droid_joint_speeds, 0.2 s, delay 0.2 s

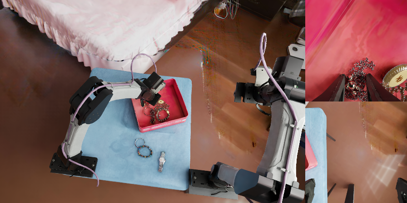R joints -14 74 90 -78 -5 -11, 278 -360 312, 47 -2 -88, -2 -100 1, 90. L joints -40 126 82 -22 -4 -7, 384 -1 17, 36 -22 -91, -53 -85 -1, 24. Camera -104 -30 908, 46 3 -89, 11 -99 2

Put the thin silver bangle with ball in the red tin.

[0.00, 0.00, 0.00, 0.00, 0.00, 0.00, 0.00, -0.03, -0.17, 0.03, -0.19, -0.01, -0.03, 0.54]
